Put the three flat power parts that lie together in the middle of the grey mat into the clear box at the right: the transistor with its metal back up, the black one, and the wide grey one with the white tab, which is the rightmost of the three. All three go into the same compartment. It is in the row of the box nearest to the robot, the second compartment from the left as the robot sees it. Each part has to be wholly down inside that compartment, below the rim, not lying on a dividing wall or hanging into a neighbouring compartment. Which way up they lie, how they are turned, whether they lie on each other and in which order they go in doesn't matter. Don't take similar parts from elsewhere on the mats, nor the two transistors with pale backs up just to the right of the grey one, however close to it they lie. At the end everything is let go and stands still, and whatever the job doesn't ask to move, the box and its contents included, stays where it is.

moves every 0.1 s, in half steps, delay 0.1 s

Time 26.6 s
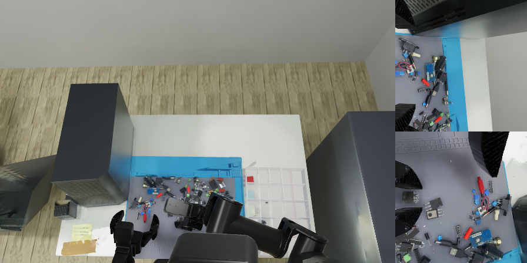C566 R481816299455589511525500597028e577752261 L448794303509557582599502487105e437727172

R500510498
R500510498
R502506498
Re503496508
R500502500500500500494e503496510
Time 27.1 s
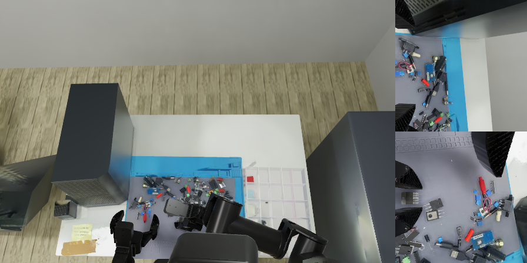C566 R481818299455589511525500597028e577752261 L448794303509557582599502487105e437727172

R500502502500500498494
R502502502500500498488
R502502500500500500488
R502502500500500500489
R502502498500500500490
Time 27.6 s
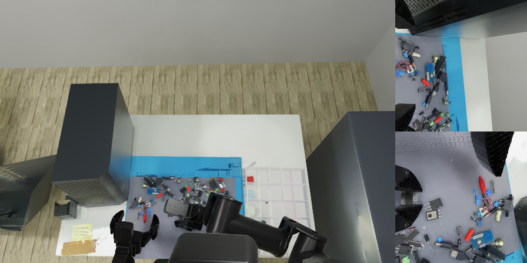C566 R481818299455589511525500597019e577752262 L448794303509557582599502487105e437727172

R500502498500500500494
R502502498500500500494
R502476498500500498494
R504450498500500498504
R500438500
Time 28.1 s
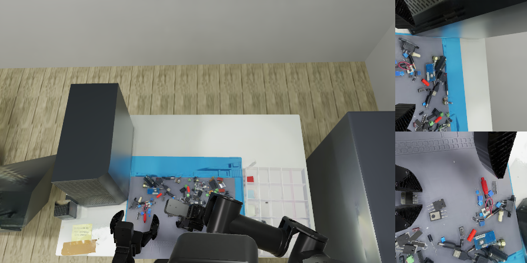C566 R482815298457590511525500597019e577752262 L448794303509557582599502487105e437727172

R508448499
R506472497
R503490506
hold
hold
